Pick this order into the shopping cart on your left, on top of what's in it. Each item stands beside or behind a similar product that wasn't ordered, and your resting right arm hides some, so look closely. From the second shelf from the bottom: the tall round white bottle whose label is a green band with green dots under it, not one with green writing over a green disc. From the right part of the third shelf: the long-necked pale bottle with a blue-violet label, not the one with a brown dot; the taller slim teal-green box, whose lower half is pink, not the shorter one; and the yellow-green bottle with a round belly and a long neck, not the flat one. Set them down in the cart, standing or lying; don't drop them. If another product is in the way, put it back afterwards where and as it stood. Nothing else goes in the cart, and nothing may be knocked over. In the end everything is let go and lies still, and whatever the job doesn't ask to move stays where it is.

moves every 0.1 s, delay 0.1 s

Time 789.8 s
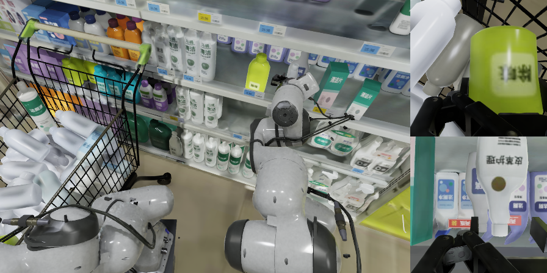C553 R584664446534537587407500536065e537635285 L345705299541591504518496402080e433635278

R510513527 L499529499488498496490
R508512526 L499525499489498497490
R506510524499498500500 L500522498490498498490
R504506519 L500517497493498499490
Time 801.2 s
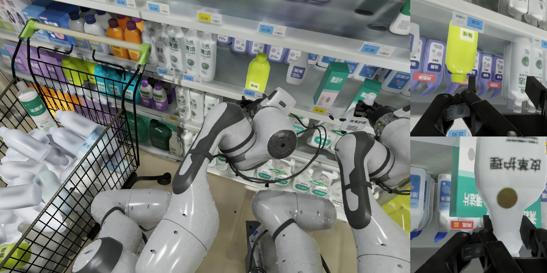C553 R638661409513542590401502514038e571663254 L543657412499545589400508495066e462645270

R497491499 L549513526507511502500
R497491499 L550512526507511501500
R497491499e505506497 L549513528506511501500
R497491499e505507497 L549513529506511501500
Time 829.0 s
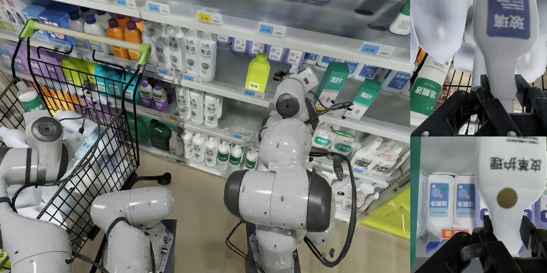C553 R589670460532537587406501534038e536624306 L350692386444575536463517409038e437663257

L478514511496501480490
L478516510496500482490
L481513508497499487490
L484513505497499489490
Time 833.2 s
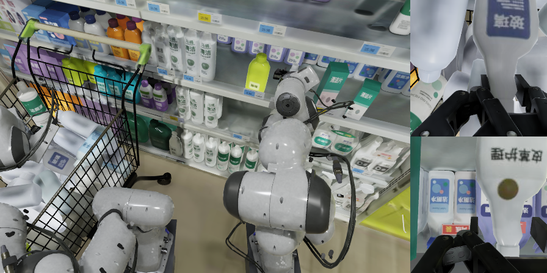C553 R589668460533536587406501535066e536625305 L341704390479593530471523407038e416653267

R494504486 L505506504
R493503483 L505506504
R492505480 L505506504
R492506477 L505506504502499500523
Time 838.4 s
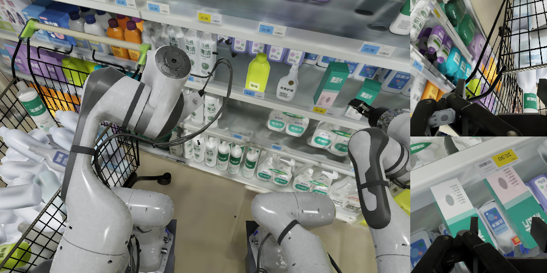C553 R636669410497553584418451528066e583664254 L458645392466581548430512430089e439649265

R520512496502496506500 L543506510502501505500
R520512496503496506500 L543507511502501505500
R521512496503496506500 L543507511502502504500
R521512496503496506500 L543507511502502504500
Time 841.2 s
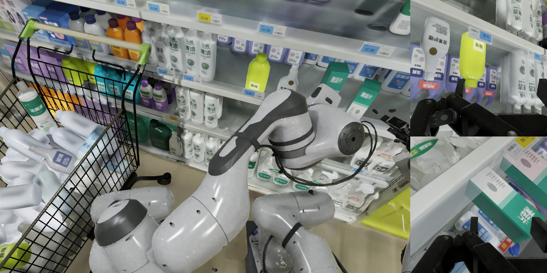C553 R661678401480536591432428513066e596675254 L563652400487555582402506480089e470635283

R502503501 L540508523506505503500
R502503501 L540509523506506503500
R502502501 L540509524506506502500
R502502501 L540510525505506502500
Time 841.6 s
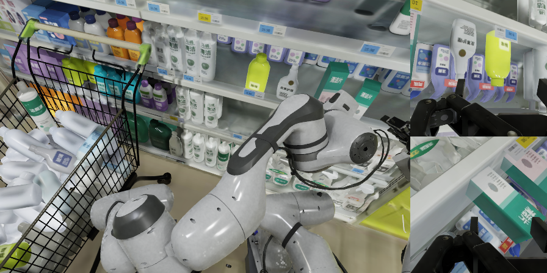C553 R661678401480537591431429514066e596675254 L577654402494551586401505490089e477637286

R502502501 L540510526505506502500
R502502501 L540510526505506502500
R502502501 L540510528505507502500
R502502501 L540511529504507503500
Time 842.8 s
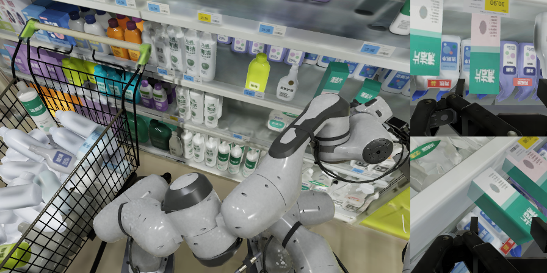C553 R661679401480538590431429514066e596673255 L618662414519541589402503519089e499644303

L507515538
L504515537
L502515536
L499512531
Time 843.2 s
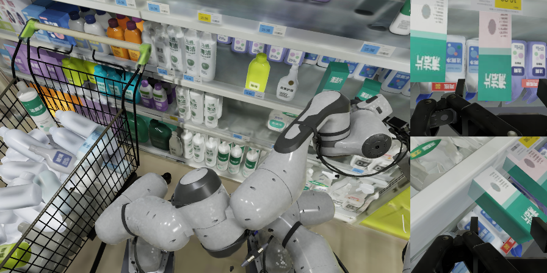C553 R662679402480538591431429515066e596672255 L622664420520540589402502521089e504647307

L497512529
R498500499 L496512527
R498500499 L495512527
R498500499 L495512528
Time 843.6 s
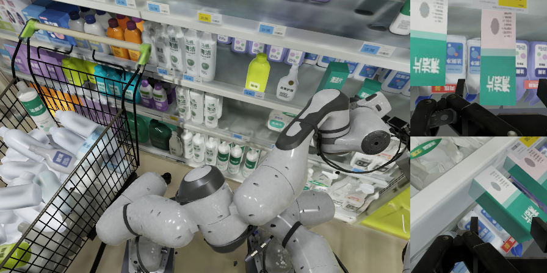C553 R662679401481537591431429515066e595672255 L624666424520540589402501521089e506648310

R497500500 L494513528
R497500500 L494513529
R497500500 L493512527
R497500500 L493511524
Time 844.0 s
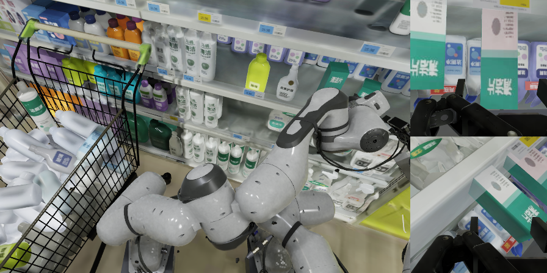C553 R662679401481537591431429515066e595672255 L624667426520540589402501521089e507649312

R497500500 L493510521
R497500500 L493509519
R497500500 L492509519
R497500500 L491509519
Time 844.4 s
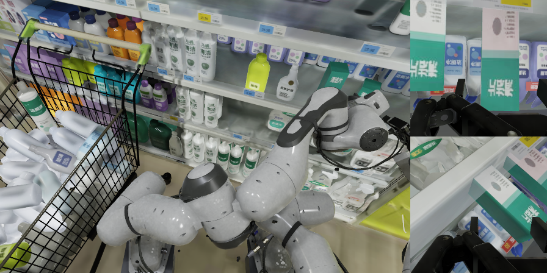C553 R662679401481537591431429515066e595672255 L625667427520540589402501521089e508650312

L491510520
L491510520
L491510520
L491510520
L491510519
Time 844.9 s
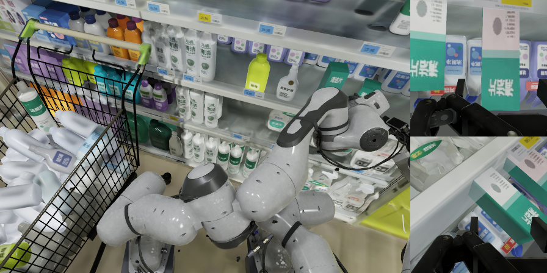C553 R662679401481538591431429515066e595672255 L625667427520540590402501521089e508650312

L492508517
L495506511
L497503506
L498502503
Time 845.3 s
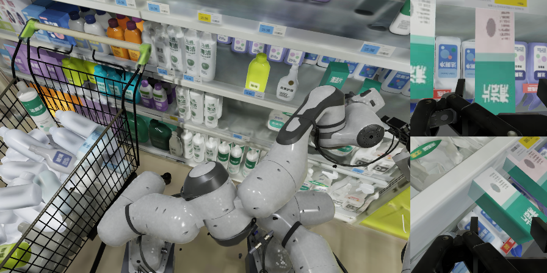C553 R661679401481538591431429515066e595672255 L623669431518540590402500519089e509650314

L498502503
L498502503
L498502503
L498502503
L498502504
L497502504
L497502504
L498502503
L498502503
L501508516500500500500
L504514530
L506519542500501500500
L505515537
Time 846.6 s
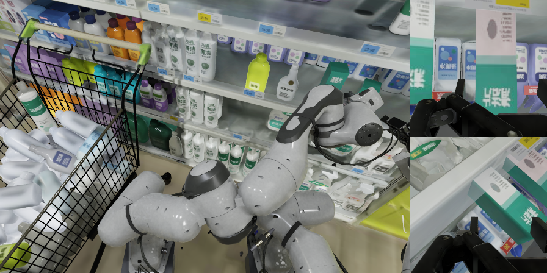C553 R661679401481538591431429515066e595672255 L623671434518541589402501520089e510651316

L506512532
L507509525
L508508521
L507508521
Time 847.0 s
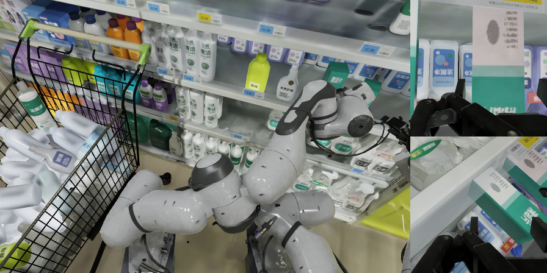C553 R661679401481538591431429515066e595672255 L624675444519541589402500520089e513654323

L506508521
L505508521
L504505515
L503502509
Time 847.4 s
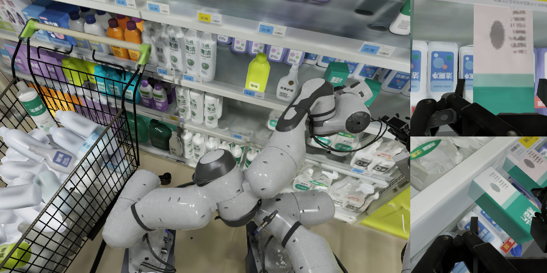C553 R661679401481538591431429515066e595672255 L626678450518541589402500520089e515657327

L503500504
L502499501
L501500500500501500460
L499501501500500501460
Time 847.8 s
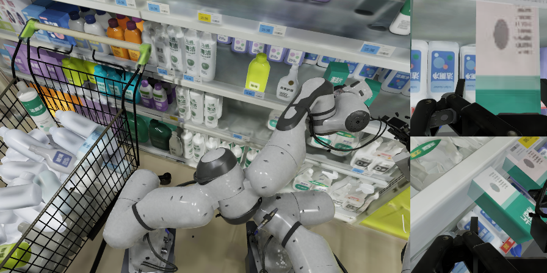C553 R661679401481537591431429515066e595672254 L627678451519540590402500520087e515658329

L498501501500500500460
L498501502500500500460
L498501502500500500460
L498501502500500500460
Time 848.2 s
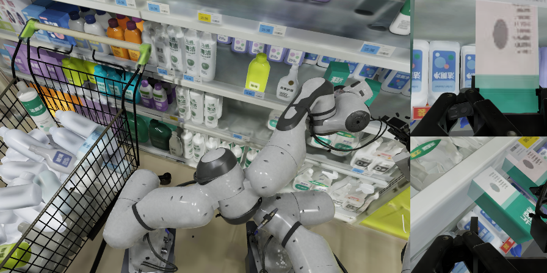C553 R661679401481537591431429515066e595672254 L627678451519540590402500521058e515658329

L498494502499500501460
L498486502499500501460
L497479501498500501460
L496473501
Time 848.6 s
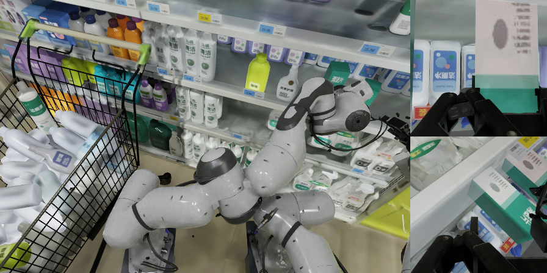C553 R661679401481537591431429515066e595672254 L628677451520540589402500522058e515658330

L493467497496498501490
L491462493495498501490
L489466486495498501490
L487471480496499501490
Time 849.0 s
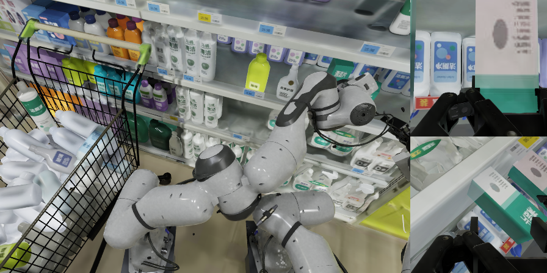C553 R661679401481537591431429515066e595672254 L628670451520541589402500522058e515656331

L482481469496499501490
L477489459497499501490
L470494452498498502490e478475448
L469497460499497502490e479478453
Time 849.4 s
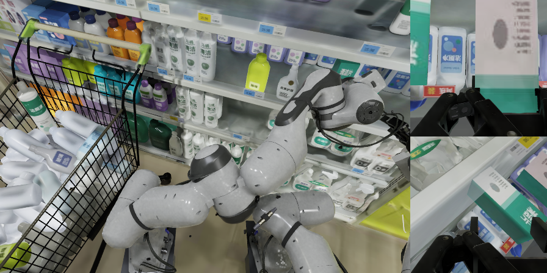C553 R661679401481537591431429515066e595672254 L628664443521543588403501523058e512652327

L466499460499497501490
L465501462498496500490
L464500461498496500490
L460498460498496499490
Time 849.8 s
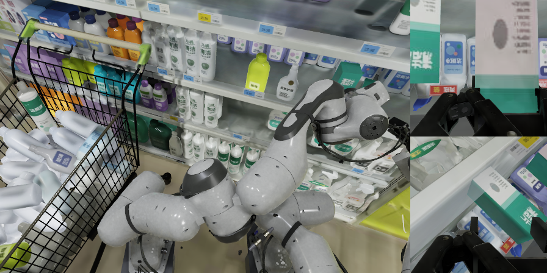C553 R661679401481537591431429515066e595672254 L624663429521543588403499523058e507649314

L456498460498495499490
L449497465497494498490
L443498469495492497490
L444499475495492497490e460481466
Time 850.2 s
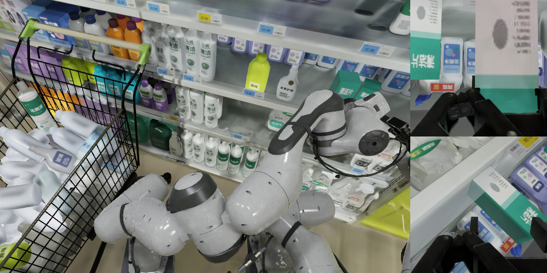C553 R661679401481537591431429515066e595672254 L617662417520543588402501522058e500645303

L440500480494491497490e460481470
L439500484493490496490
L437501485492489495490
L436501488491489494490
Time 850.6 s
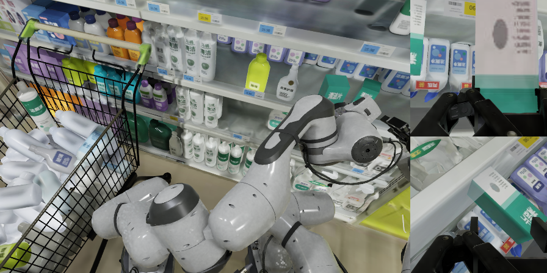C553 R661679401481537591431429515066e595672254 L604660410516546588401504516058e491641294

L435501489490489494490
L435502491490489494490
L435503493490489494490
L436503494490488494490
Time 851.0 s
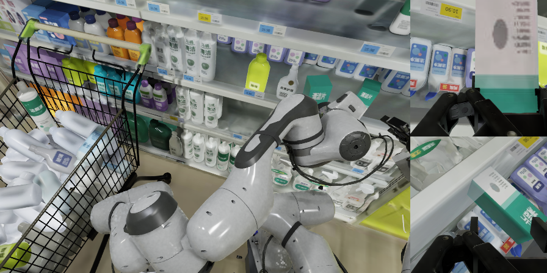C553 R661679401481537591431429515066e595672254 L589657406511551585401510507058e481638288

L437504495490488494490
L437503496490488494490
L437503496491488493490
L436502497491488493490e467499483
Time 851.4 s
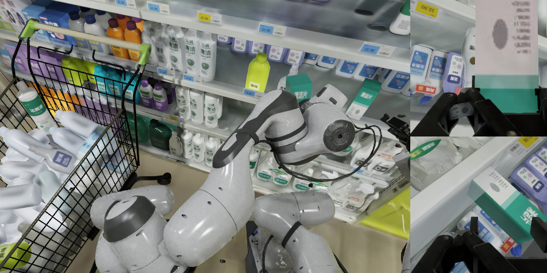C553 R661679401481537591431429515066e595672254 L575656404507558581401516497058e472635285

L436502497491488494490
L435501498492488494490
L434500497493489495490
L434500497493489495490
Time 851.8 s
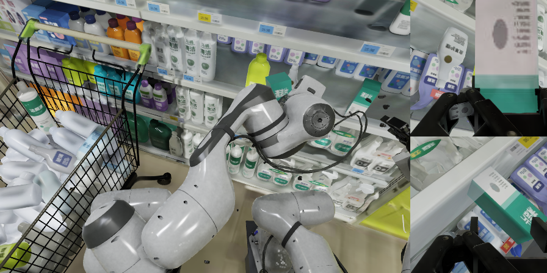C553 R661679401481537591431429515066e595672254 L560655404504565576403522487058e464634282

L433500497493490495490
L434501497492490495490
L434501498492490495490
L435502498492491495490
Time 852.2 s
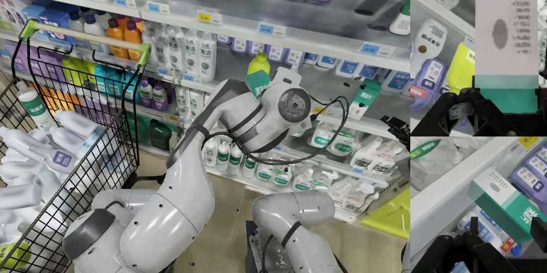C553 R661679401481537591431429515066e595672254 L545653404503570572407527477058e457635279

L436503497492491495490
L436504497492491495490
L436504496491492495490
L437505496491492495490
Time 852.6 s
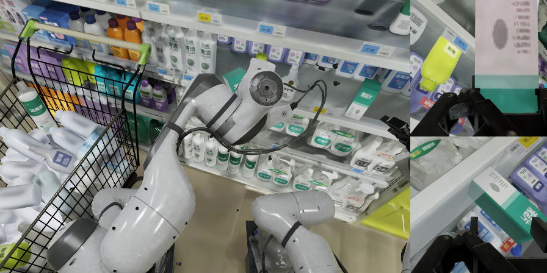C553 R661679401481537591431429515066e595672254 L530651405502575567411531467058e451636276

L437505496491492494490
L438506496491492494490
L440507496491493494490
L441508496491493494490
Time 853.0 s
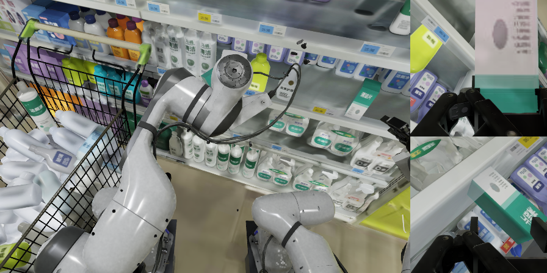C553 R661679401481537591431429515066e595672254 L514649406502579561416534458058e447638274

L441509496491493493490
L442509495491494493490
L443509495491494493490
L443510495490494493490
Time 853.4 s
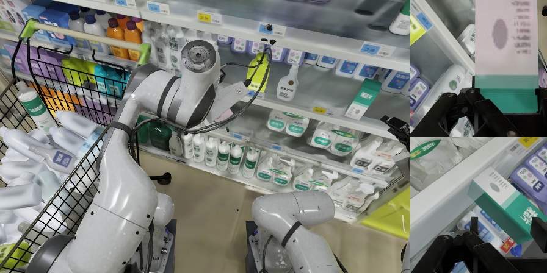C553 R661679401481537591431429515066e595672254 L499647407504583556422537450058e444640272

L445510495490494493490
L445511495490494492490
L445511496491494492490
L445511496491494493490e497504496
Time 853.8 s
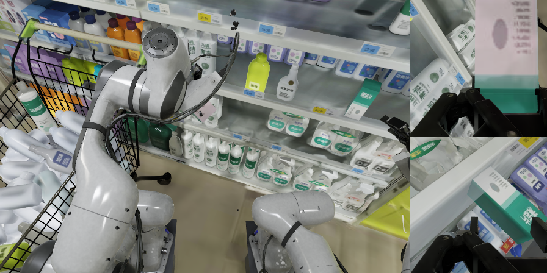C553 R661679401481537591431429515066e595672254 L484646407508586550428540443058e441640271

L445511496491494493490e499503497
L445511496491494493490
L447511496491494492490
L448511496491494492490
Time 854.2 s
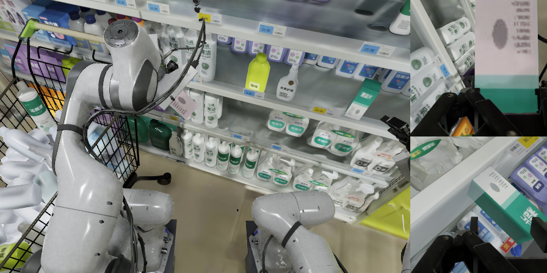C553 R661679401481537591431429515066e595672254 L468646407512588546435542436058e440641271

L449510496491494492490
L449510496490494492490
L449509497490494492490
L448509499490494492490
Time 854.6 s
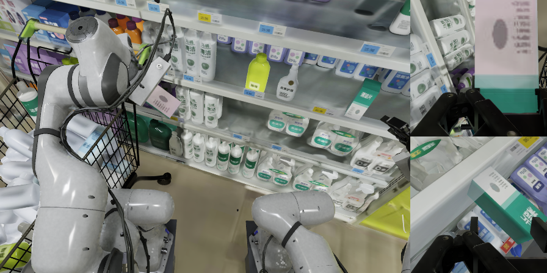C553 R661679401481537591431429515066e595672254 L454647407518589542444544430058e440640271

L448510500490495493490
L447511501489495493490
L447512500489494493490
L446512500489494494490
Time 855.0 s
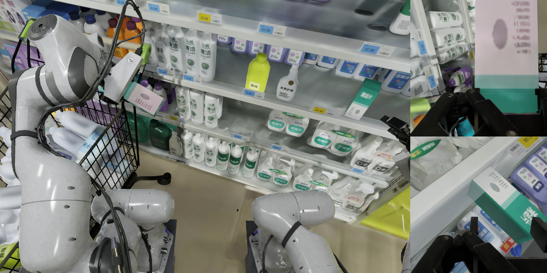C553 R661679401481537591431429515066e595672254 L439647407524589539453546425058e439638274

L446513500489494494490
L447513500489495494490
L447514499489495493490
L448516499489495493490
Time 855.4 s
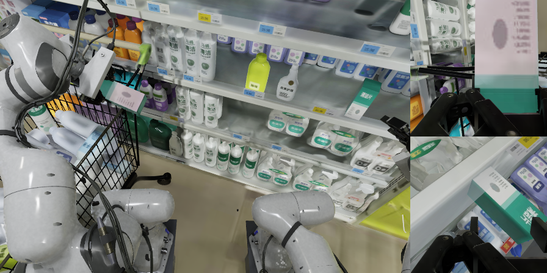C553 R661679401481537591431429515066e595672254 L424648408530588537462546420058e438634278

L448517499489494493490
L449518499489494493490
L449519498489494493490
L450520498490495493490
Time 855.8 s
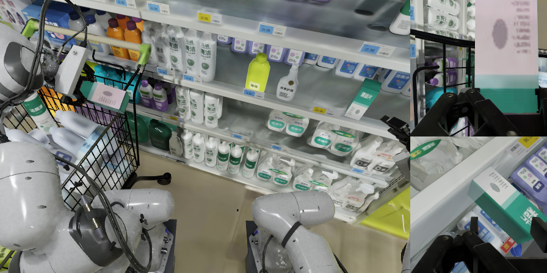C553 R661679401481537591431429515066e595672254 L409650408535587535472545415058e435631283

L451521498490495493490
L453523498490495492490
L455525498490495492490
L457526498490495491490
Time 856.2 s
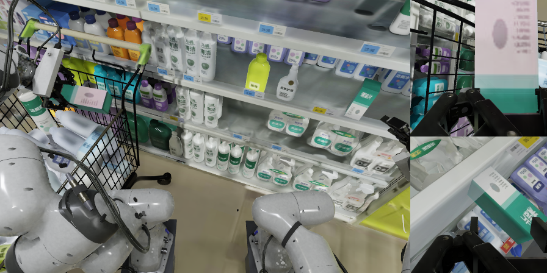C553 R661679401481537591431429515066e595672254 L394654407538586534482544412058e432627289

L461528499491495490490
L463529500492495490490
L465531500492495490490e487487536
L469532500493495490490e488488535
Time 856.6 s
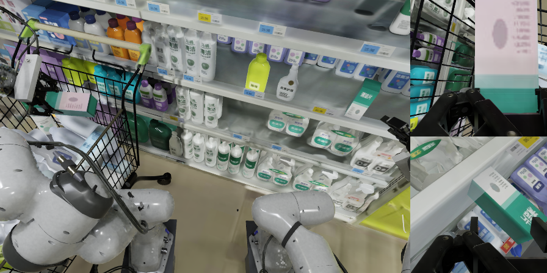C553 R661679401481537591431429515066e595672254 L379660407542584535493541409058e430624296

L472532500493495491490
L483526501494498493490
L488525501495498493490
L492524501496498493490
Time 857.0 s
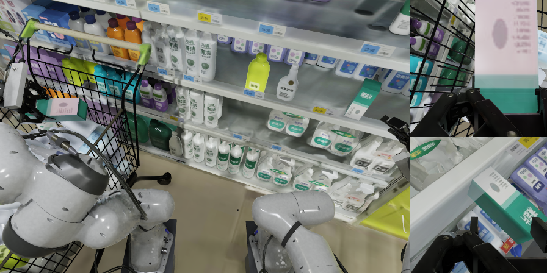C553 R661679401481537591431429515066e595672254 L370667406545582535502539408058e428621303

L494524501497498493490
L495523501497499494490
L497521502498499495490
L499518503498500496490
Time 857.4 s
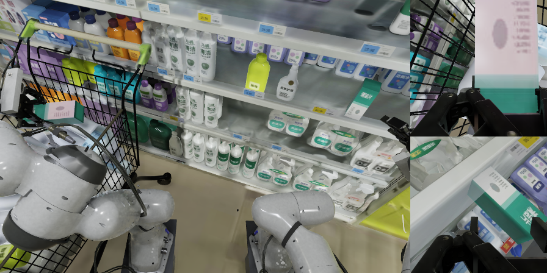C553 R661679401481537591431429515066e595672254 L366672405548580536507538408058e426620306

L500517503498500496490
L500517503498500496490
L500517503498500496490
L500517504498499496490
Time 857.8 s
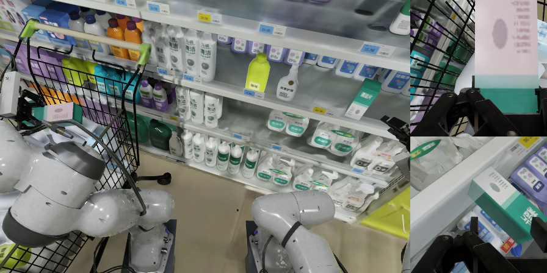C553 R661679401481537591431429515066e595672254 L364674405549579537509537408058e426620308

L502515504498500497490
L504512504498501497490
L506511504498501498490
L507509504498501498490
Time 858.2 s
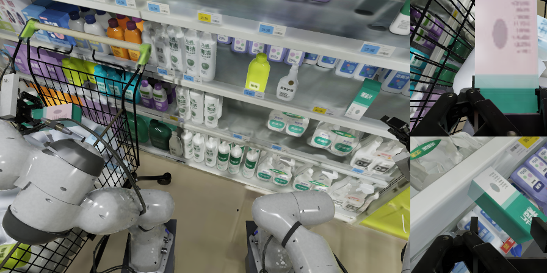C553 R661679401481537591431429515066e595672254 L362676405549578538511537408058e425620309

L507509503498501498490
L507509503498502498490
L507509503498502498490
L507509503498502498490
L507509503498501498490
L507509503498501498490
L507508502498501498490
L506508501
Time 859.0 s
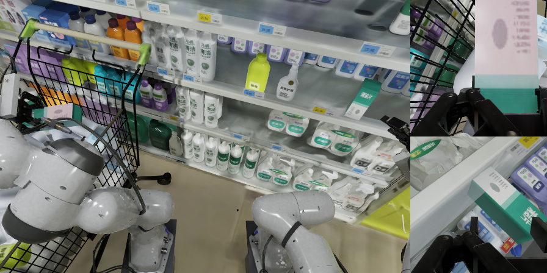C553 R661679401481537591431429515066e595672254 L363677406550579537511537408058e425620310

L506507501
L505507500
L506507501
L506507501
L506507501
L506507501
L506507501
L505506500
L504505500
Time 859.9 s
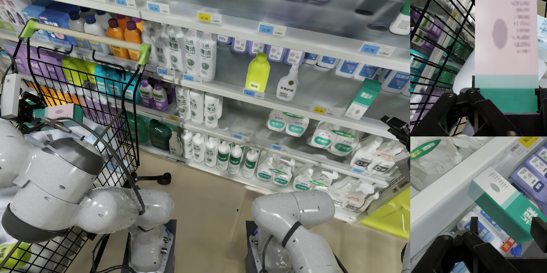C553 R661679401481537591431429515066e595672254 L363677406550578536510536407058e425620310

L502503499
L501501499
hold
hold
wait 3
